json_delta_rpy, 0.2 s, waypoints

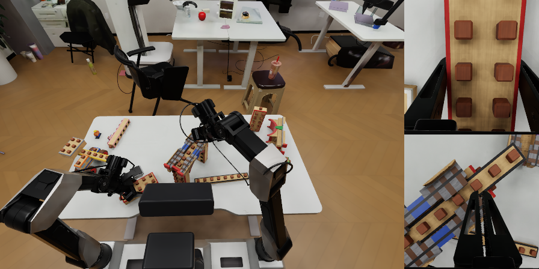R 380 -84 238, 61 20 -77, 30 -95 -1, 4. L 246 204 21, 28 -42 -87, -85 -53 -2, 63. Camera -86 -54 804, 62 -4 -78, -4 -100 1

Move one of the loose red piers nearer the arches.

{"right": {"position": {"x": 0.0, "y": 0.0, "z": 0.1}, "rotation": {"roll": 0.0, "pitch": 0.0, "yaw": -0.1}, "grip": 0.03}, "left": {"position": {"x": -1.7, "y": -0.2, "z": -1.8}, "rotation": {"roll": 0.0, "pitch": 0.3, "yaw": 0.0}, "grip": 0.30}}
